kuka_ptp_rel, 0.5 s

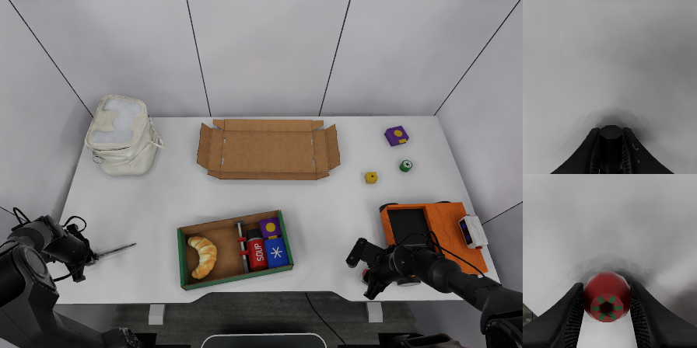R joints 9 85 -21 6 27 -51, 176 -265 18, 6 9 -99, 80 -60 0, 32. L joints 37 103 -46 -2 35 -73, 223 472 14, 2 2 -100, 93 37 2, 15. Camera 10 19 856, 49 -1 -87, -1 -100 0

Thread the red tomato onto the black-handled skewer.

R: PTP_REL {A1 2.59, A2 -8.66, A3 -10.00, A4 1.45, A5 18.51, A6 9.00}
R: GRIP(27.2)
L: PTP_REL {A1 8.31, A2 -4.41, A3 -6.67, A4 -14.68, A5 17.63, A6 17.36}
L: GRIP(0.0)
